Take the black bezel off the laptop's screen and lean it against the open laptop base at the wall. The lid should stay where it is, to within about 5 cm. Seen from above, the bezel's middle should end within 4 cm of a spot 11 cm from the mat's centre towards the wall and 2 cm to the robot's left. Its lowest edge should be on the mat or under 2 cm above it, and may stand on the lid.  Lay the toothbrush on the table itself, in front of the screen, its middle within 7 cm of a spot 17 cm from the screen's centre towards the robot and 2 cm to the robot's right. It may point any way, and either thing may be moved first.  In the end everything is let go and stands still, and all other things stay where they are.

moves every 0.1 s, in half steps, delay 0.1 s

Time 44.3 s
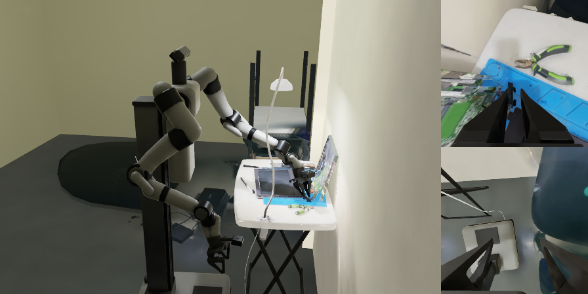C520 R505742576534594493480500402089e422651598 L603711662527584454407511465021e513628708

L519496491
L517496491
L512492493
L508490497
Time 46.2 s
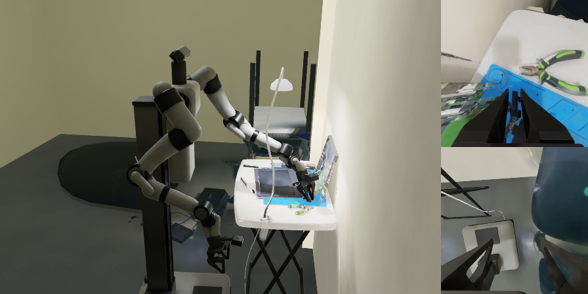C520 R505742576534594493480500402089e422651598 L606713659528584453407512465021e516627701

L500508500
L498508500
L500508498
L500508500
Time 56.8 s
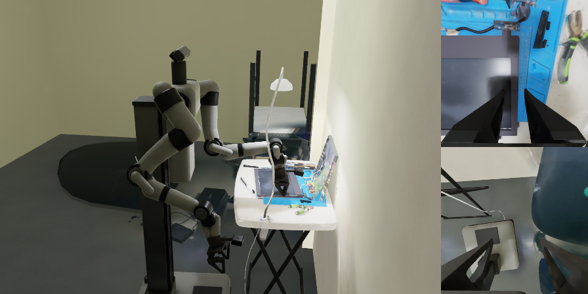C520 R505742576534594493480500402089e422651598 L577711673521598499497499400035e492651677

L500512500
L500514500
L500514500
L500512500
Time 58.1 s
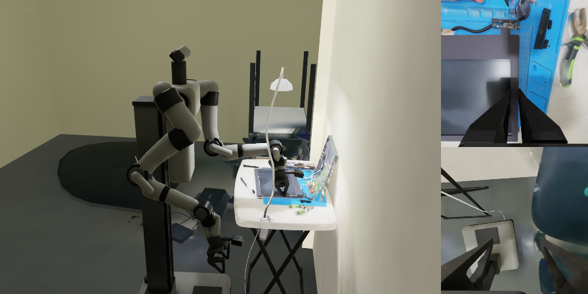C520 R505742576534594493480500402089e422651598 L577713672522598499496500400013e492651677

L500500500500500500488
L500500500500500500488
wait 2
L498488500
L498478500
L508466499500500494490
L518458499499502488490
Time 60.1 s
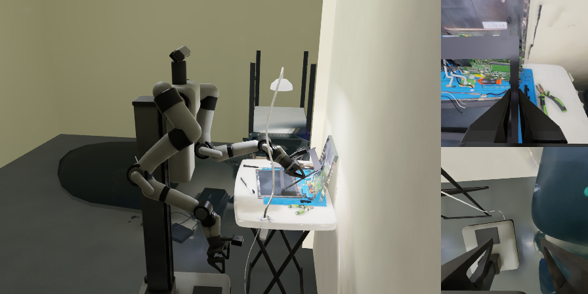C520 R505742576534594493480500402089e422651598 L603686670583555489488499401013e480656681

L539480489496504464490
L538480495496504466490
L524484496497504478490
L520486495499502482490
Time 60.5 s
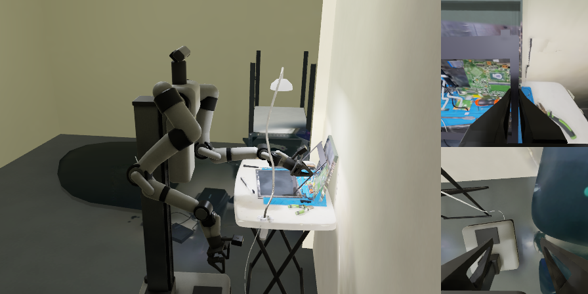C520 R505742576534594493480500402089e422651598 L609684669591540487486499401013e480656682

L526478494498502478490
L526484498499502482490
L522482498497502484490
L520480495497502486490
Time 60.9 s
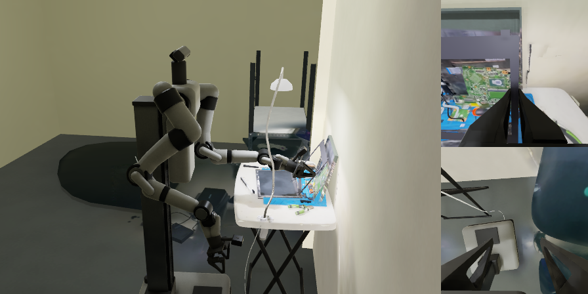C520 R505742576534594493480500402089e422651598 L613683669595528485484500401013e482656682

L520488495497502488490
L520490495497502488490
L520490495497502488490
L514486495499500492490
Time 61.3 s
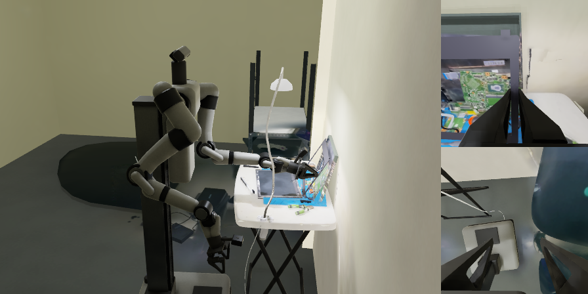C520 R505742576534594493480500402089e422651598 L615684668596522484483501401013e484655681

L510486497
L506484498
L506484496
L506484498
L506484498
L506486498
L504490498
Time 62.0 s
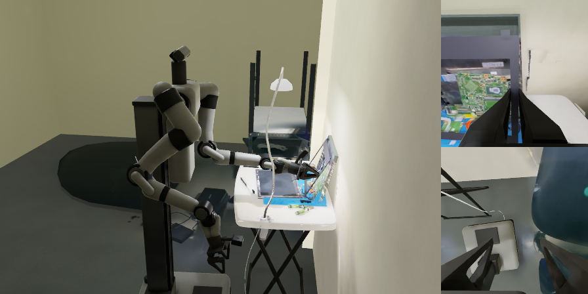C520 R505742576534594493480500402089e422651598 L616683668596521484483500401013e485655681

L502494498
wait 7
L502504500500502502490
L506508500500502504490
L506508500
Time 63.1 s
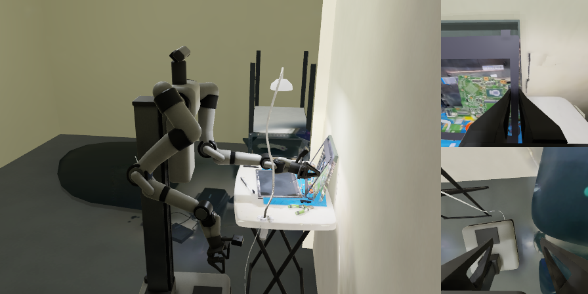C520 R505742576534594493480500402089e422651598 L617683668596521483483500401013e485654681

L508510501500500506490
L508514499500500506490
L506510498
L504510498
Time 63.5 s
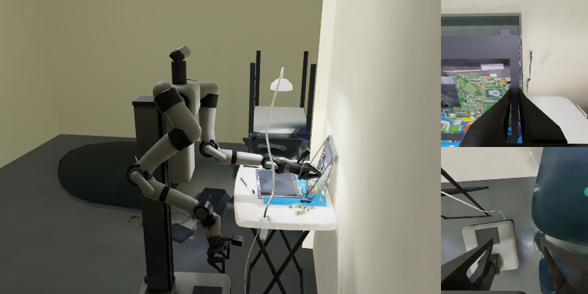C520 R505742576534594493480500402089e422651598 L618685668596523484483500401013e487654681

L504514500500500504490
L502516500
L500500500500500500490
L500500500
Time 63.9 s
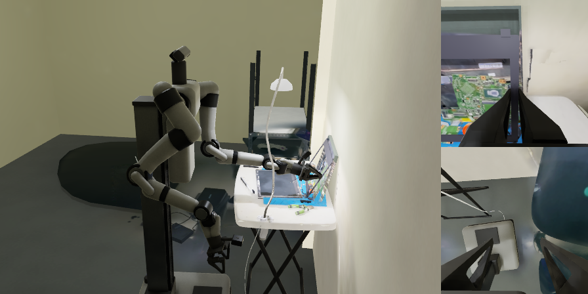C520 R505742576534594493480500402089e422651598 L619685668596524484483501401013e488653681

hold
hold
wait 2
L500502500500500502524
L500502500500500502524
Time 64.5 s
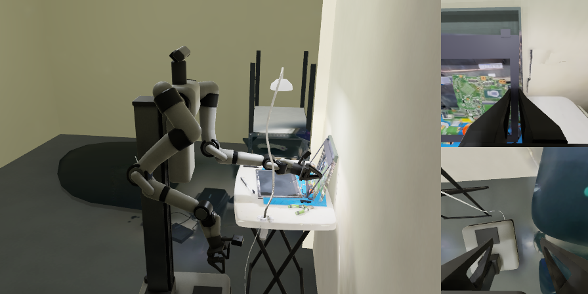C520 R505742576534594493480500402089e422651598 L619685668596523484483501401024e488653681

L500502500500500500519
hold
hold
L500496502
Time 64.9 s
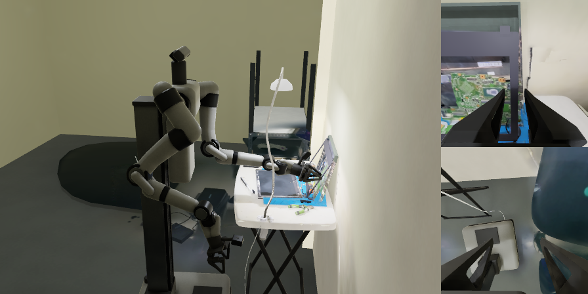C520 R505742576534594493480500402089e422651598 L619686667596524484483501401035e487654681

L500496502
L474484506
L451476509
L452486505
L442474504
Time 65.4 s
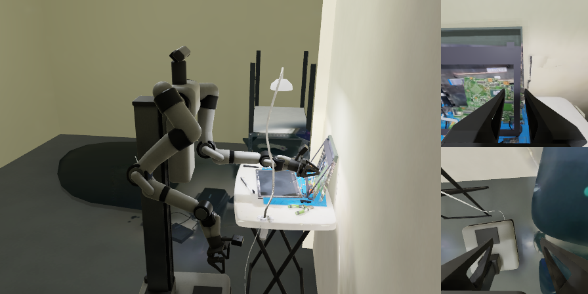C520 R505742576534594493480500402089e422651598 L613681670596522485484501401035e481656682

L430436507
L454444503
L482492499
L492518495498502506500
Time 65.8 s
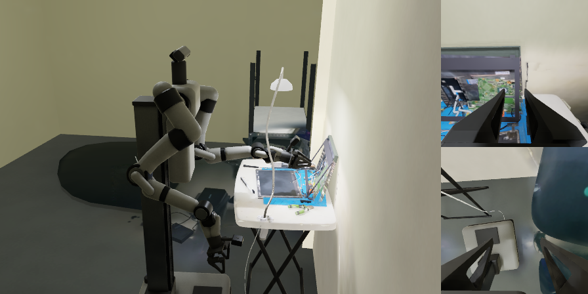C520 R505742576534594493480500402089e422651598 L606671671596522485484501401035e473658684

L494512494
L496508496
L496506496
L496506496
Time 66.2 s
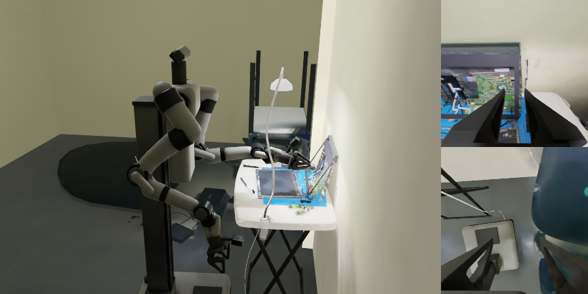C520 R505742576534594493480500402089e422651598 L605672671596523485484501401035e472658684

L498504496
hold
hold
hold
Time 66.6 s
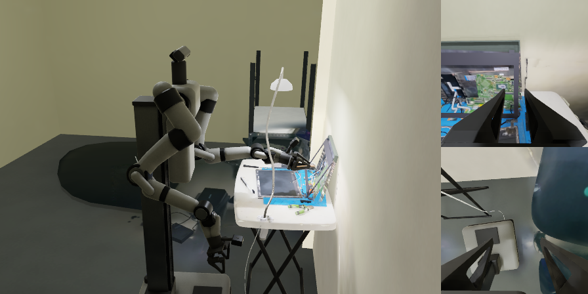C520 R505742576534594493480500402089e422651598 L605673671596523484484500401035e472658684

hold
hold
hold
hold
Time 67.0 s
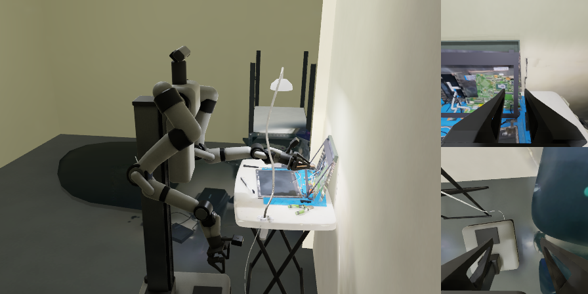C520 R505742576534594493480500402089e422651598 L605673671596523484484500401035e472658684

hold
hold
hold
hold
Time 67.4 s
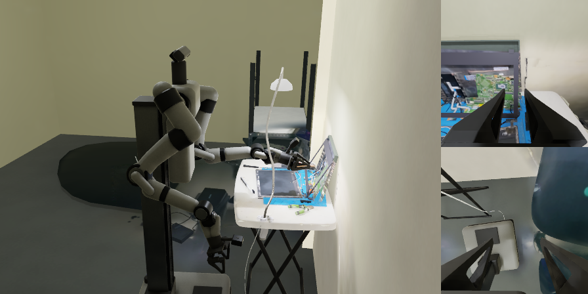C520 R505742576534594493480500402089e422651598 L605673671596523484484500401035e472658684

hold
hold
hold
hold
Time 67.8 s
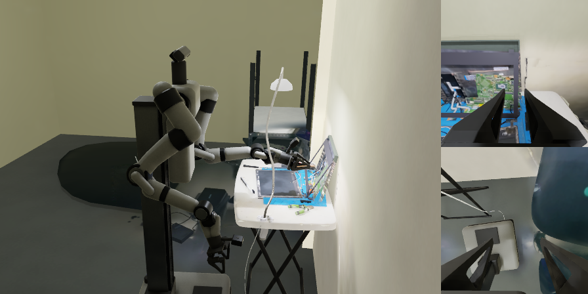C520 R505742576534594493480500402089e422651598 L605673671596523484484500401035e472658684

done
